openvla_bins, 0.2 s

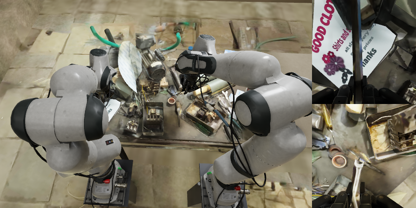R 166 -73 1110, -17 63 76, 58 68 -44, 17. L -308 -25 1117, -16 57 80, 98 -1 20, 17. Camera 1115, -1 -51 -86

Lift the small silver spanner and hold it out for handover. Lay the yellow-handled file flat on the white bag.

110 128 129 128 134 142 0 107 126 131 128 129 122 0
